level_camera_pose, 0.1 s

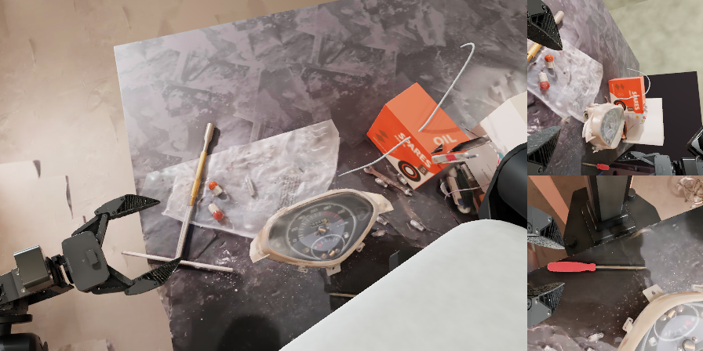R 250 713 3, -15 98 -9, 8 11 99, 44. L -143 671 112, 87 25 42, 42 7 -91, 92. Camera 783, 0 96 29, 100 0 0
R562678251485598491508511599044 L464668278587525542542507409092

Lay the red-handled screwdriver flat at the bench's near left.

R561683250485598491508511599044
